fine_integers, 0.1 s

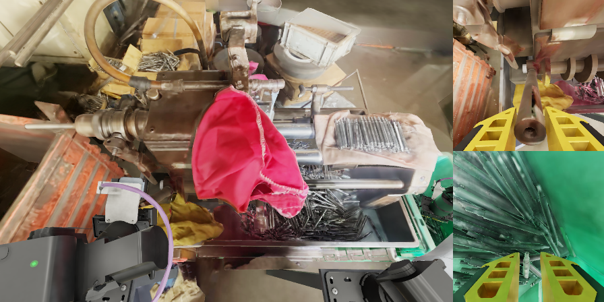R 225 -785 -302, -8 -35 -93, -47 -81 35, 19. L 149 191 82, 67 3 -74, -2 -100 -6, 26. Camera 48 1 539, 48 1 -88, 1 -100 -1
22457,-78509,-30235,26845,-6980,124,1887,14873,19070,8247,-28863,690,-11018,2593

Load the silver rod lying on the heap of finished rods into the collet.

22221,-78181,-30906,27065,-7008,-140,1832,14881,19068,8233,-28868,660,-11039,0
